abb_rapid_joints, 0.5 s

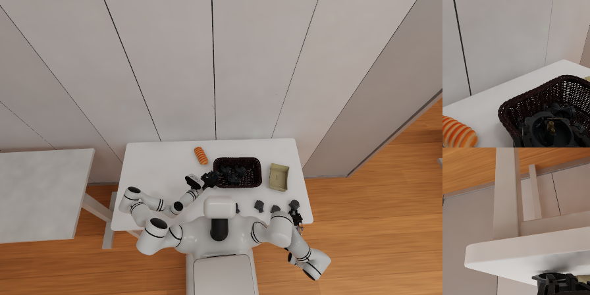R joints -30 93 -141 -61 65 -49 173, 192 -459 24, 84 -26 -48, 30 95 0, 20. L joints -46 -85 -4 -110 37 52 71, 375 16 169, 69 -55 -47, -63 -78 0, 54. Camera -190 -2 1444, 51 -3 -86, -5 -100 0
T_ROB_R: MoveAbsJ [-30.0,92.9,-141.3,-60.5,64.7,-49.2,173.3], vmax, fine, tool0;
T_ROB_R: g_MoveTo 20.0;
T_ROB_L: MoveAbsJ [-46.2,-85.2,-4.0,-110.2,37.1,52.0,71.3], vmax, fine, tool0;
T_ROB_L: g_MoveTo 53.9;

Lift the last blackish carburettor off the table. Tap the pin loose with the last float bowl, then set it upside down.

T_ROB_R: MoveAbsJ [-30.4,92.7,-141.4,-60.5,64.8,-48.3,173.0], vmax, fine, tool0;
T_ROB_R: g_MoveTo 0.0;
T_ROB_L: g_MoveTo 12.8;
